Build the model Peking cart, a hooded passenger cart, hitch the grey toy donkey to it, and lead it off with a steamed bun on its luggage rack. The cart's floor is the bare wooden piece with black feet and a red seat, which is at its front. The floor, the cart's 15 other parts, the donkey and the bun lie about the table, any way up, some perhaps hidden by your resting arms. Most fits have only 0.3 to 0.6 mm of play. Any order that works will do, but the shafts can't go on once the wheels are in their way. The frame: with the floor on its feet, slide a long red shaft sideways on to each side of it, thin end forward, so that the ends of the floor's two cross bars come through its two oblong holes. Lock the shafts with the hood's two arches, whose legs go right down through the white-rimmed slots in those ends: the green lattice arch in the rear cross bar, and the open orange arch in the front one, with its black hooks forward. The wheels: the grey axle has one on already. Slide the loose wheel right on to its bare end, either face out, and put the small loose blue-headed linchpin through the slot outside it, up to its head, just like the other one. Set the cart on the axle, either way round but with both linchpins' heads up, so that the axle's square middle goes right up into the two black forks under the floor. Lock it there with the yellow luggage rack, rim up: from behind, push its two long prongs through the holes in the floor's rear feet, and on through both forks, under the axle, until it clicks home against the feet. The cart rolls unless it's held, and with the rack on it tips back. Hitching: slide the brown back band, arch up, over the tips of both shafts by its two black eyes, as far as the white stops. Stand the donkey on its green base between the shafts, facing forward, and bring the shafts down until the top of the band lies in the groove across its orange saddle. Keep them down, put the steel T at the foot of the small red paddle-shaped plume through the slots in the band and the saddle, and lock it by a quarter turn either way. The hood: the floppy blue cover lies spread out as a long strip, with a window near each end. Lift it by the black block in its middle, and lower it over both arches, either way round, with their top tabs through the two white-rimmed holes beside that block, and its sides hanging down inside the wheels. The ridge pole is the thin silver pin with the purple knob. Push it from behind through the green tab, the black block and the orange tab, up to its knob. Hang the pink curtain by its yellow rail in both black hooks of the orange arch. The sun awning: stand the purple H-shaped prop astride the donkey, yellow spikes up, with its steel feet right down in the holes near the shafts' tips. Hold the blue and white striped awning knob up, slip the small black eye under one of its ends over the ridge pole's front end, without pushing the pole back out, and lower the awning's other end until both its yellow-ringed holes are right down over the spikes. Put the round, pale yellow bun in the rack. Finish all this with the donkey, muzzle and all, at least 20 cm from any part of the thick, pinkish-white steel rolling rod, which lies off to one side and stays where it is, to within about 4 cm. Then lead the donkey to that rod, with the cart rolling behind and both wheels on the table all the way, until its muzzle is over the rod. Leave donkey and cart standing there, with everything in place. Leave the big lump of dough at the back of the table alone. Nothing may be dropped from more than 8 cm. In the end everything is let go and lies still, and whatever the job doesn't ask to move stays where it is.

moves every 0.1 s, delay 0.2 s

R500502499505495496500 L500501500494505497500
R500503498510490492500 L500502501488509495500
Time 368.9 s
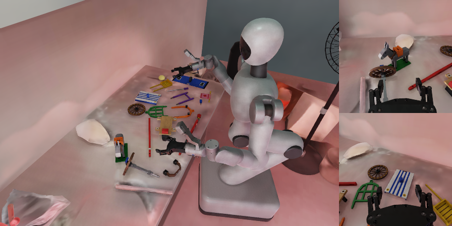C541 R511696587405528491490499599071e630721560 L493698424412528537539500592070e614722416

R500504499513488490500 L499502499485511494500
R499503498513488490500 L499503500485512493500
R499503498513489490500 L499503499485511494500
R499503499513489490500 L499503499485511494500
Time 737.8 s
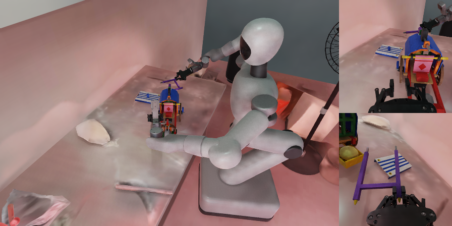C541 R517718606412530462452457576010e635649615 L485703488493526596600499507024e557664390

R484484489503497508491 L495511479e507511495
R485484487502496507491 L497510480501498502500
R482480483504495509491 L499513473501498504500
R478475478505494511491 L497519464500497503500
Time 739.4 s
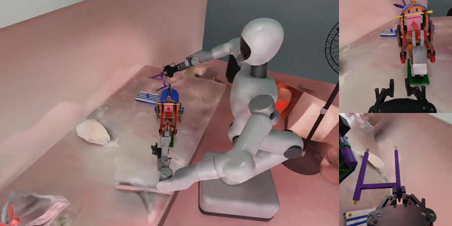C541 R492686573421497439468417546010e619659614 L493728448487524596599512510024e569674381

R495486472506493509491 L533521505501506492500e509510498
R496489484503496506491 L521514503501504495500e506508499
R497488481504496506491 L506505501
R498486473507493509491
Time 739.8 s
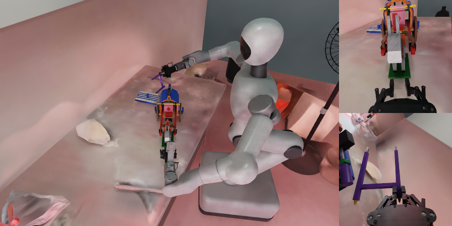C541 R490681563427493432473411537010e614662613 L505735449496525597600503503024e571676380

R498484472505493509491
R498485473505493509491
R500486469507492511491
R500486474505493509491
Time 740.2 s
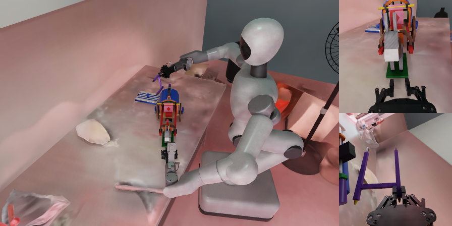C541 R489677552435492425481405526010e610664612 L505735449496524597600503503024e572677380

R501486475506493509491
R502486470508492511491
R501487475505494509491e488509494
R502488475505493509491e488509494
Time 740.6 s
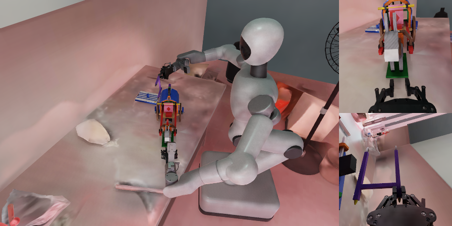C541 R490673540445492417492401514010e604666610 L505735449496524597600503503024e572677380

R505490470507491510491
R504490477505494508491 Le498494499
R504488477506494509491 Le498494499
R507490470508491511491
